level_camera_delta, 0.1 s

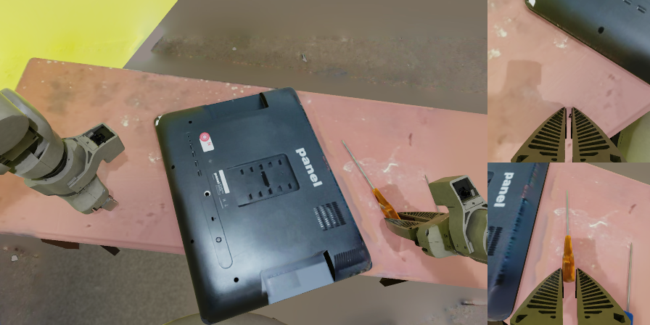R 370 695 208, -16 91 38, 92 0 38, 24. L -228 698 235, 7 99 8, 76 0 -65, 9. Camera 713, 6 90 43, 100 -7 0

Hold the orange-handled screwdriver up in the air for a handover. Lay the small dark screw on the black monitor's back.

R498498502500500500476 L500501498499500500494
